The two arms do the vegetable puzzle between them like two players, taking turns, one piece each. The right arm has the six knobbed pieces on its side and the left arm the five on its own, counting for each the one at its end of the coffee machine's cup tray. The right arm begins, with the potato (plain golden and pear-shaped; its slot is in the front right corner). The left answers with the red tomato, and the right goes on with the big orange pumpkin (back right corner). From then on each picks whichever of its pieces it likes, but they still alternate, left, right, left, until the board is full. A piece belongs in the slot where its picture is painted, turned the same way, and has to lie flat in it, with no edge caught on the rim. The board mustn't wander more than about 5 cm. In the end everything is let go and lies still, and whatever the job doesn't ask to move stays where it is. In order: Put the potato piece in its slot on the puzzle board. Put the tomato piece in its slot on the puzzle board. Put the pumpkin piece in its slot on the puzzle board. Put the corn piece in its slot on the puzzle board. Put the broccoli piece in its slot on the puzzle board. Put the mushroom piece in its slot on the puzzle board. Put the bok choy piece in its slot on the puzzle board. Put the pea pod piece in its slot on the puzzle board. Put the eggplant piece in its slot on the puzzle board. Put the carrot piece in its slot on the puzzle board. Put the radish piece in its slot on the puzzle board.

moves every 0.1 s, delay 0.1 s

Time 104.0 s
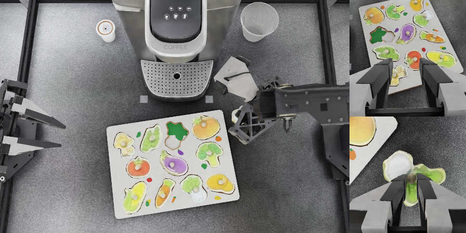C577 R542684298489598516556493583010 L453640277587548489489498401028

R438497489499451498491
R433498489500451499491
R428498488500452499491
R435506486500464500491
R444514484500475501491
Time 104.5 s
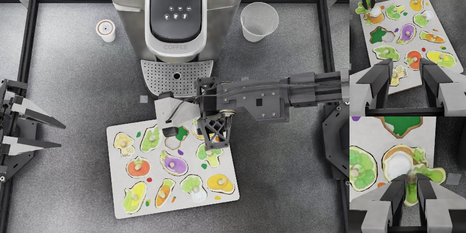C577 R516685294488599505480492598010 L453640277587548489489498401028

R462514485500487502491
R475511487499494502491
R485503492499498503491
R490498495
R491493496499500503491
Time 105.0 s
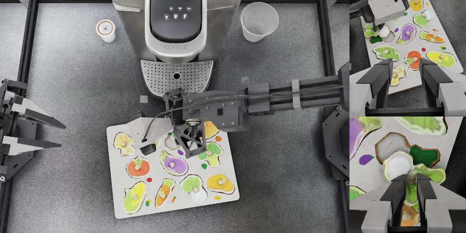C577 R505693290489599503464493593010 L453640277587548489489498401028

R492491495499500503491
R493492496
R493492496
R494493497
R497495498
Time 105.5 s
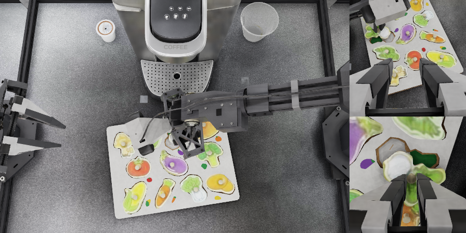C577 R504692290487599503464493593010 L453640277587548489489498401028

R498496499
R498496499
R499496500
R499497500
R499498500
hold
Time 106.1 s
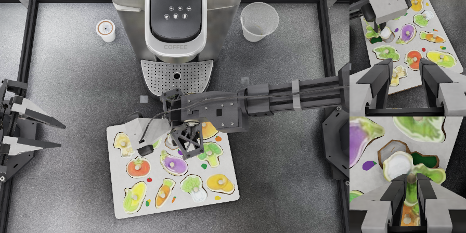C577 R503691289486599502464493593010 L453640277587548489489498401028

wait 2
R499505499500499501491
R497512496500498502491
R499513496
R502513496
R506513497500499497491
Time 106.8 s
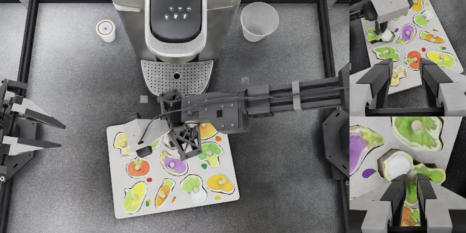C577 R500691288482598502463491593010 L453640277587548489489498401028

R506512499500500497491
R506511499500500497491
R506511499500500497491
R506511499500500497491
R505508499
R503505500
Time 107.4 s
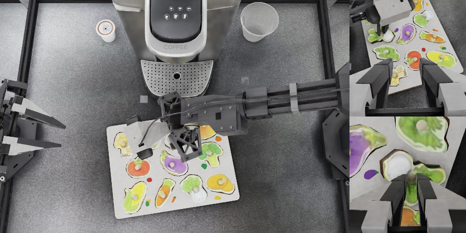C577 R501693288483599502463492593010 L453640277587548489489498401028

R502503500
R498501495500499499491
R496501491500498499491
R495500491
R496501491
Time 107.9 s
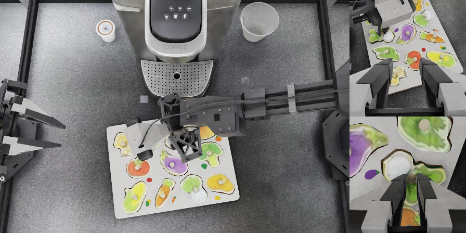C577 R501694287485599502462492592010 L453640277587548489489498401028

R497501492
R497501494
R497501494500499500520
R498500494500499500520
R497499494500499501515
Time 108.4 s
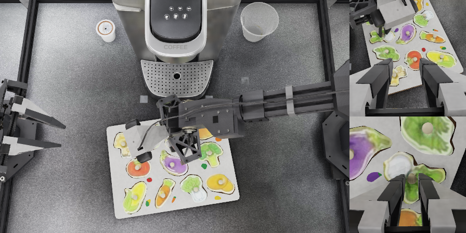C577 R501694286485599502461492592020 L453640277587548489489498401028

R497497500
R497497502
R498497503
R498497503
R498498502
R499498502
R500499502
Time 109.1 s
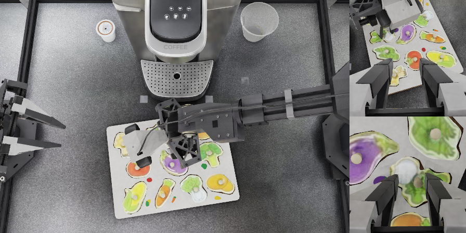C577 R501694285484599502460492591028 L453640277587548489489498401028

R500499502
R500499502
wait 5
R500492500
R500485500
R507467499497502506500
R514453498495503511500
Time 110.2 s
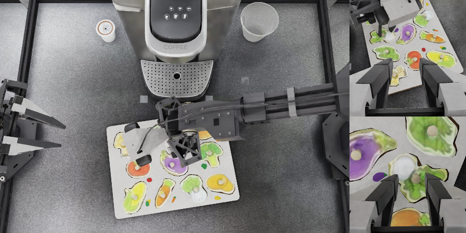C577 R501691285484599502461492592028 L453640277587548489489498401028

R535448495491505518500
R552451493489507523500
R561454491488508528500
R564457491488509531500
R565460491488510532500
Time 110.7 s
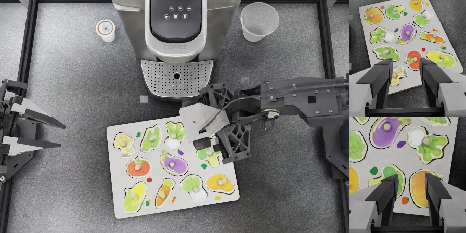C577 R519667282450586491472494596028 L453640277587548489489498401028

R564461492489510531500
R563463492491509527500
R561466492493508523500
R551474491496504514500
R541482491500500507500
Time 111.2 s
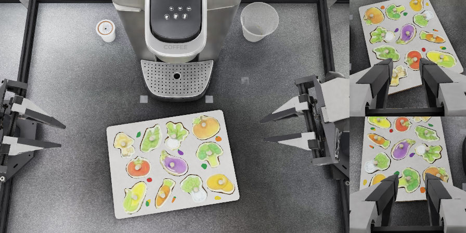C577 R546644280414551491490501599028 L453640277587548489489498401028

R528492494
R518498496502499498500
R508505497502499496500
R501507498502498496500
R497507498502499496500
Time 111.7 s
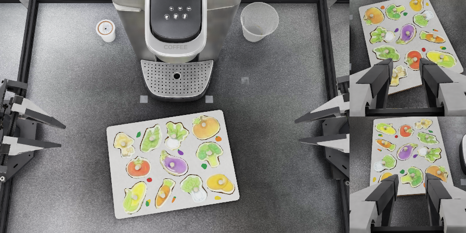C577 R557638278411545491490500600028 L453640277587548489489498401028

R496507499501500497500
R496507498501499497500
R496507497501498496500
R496507499501499497500
R497505500
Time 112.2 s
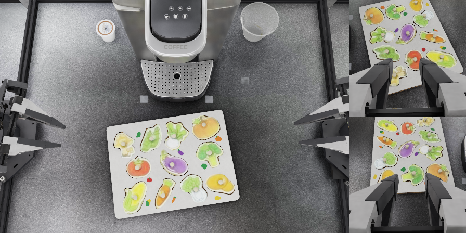C577 R557639278412547491489500599028 L453640277587548489489498401028

R498501501
hold
hold
hold
hold
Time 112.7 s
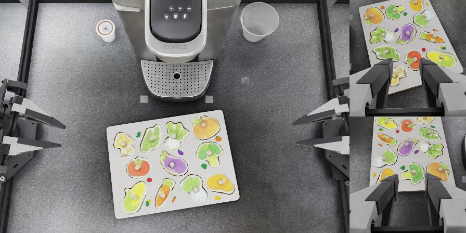C577 R557640278413548491489500599028 L453640277587548489489498401028

hold
hold
hold
hold
hold
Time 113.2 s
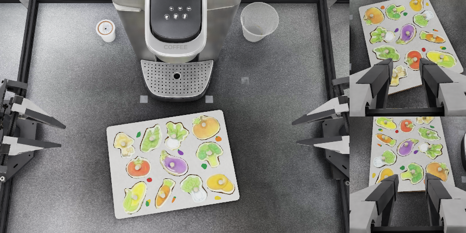C577 R557640278412548491490500599028 L453640277587548489489498401028

hold
hold
hold
hold
hold
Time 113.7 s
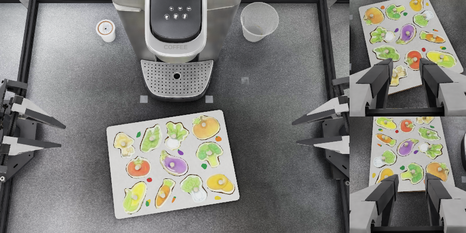C577 R557640278412548491490500599028 L453640277587548489489498401028

hold
hold
hold
hold
hold
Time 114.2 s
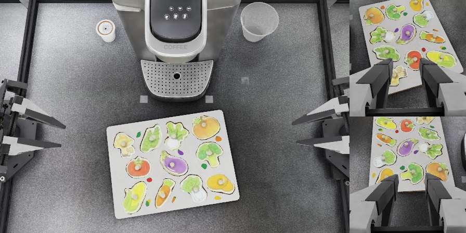C577 R557640278412548491490500599028 L453640277587548489489498401028

done
